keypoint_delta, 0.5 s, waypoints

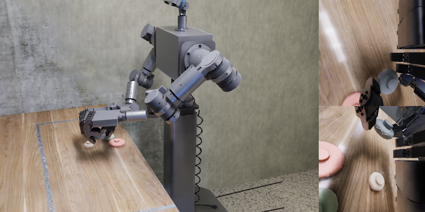R -304 779 1736, 18 80 -58, 97 -24 -3, 72, tips -106 -35 153, -144 -112 152, -119 -131 153, -51 -80 42, -35 -101 41. L -280 769 1670, 0 99 11, -77 7 -63, 54, tips -107 48 147, -133 115 143, -100 123 145, -47 84 40, -29 104 40. Base. Head 0 60. Camera 878, 0 34 94, 100 0 0

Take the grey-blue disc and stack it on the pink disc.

R501500496504499500495502500t500501500r500500499l500500499 L500500500503500502496501496t500499500i500500500m500500500r500500500l500500500
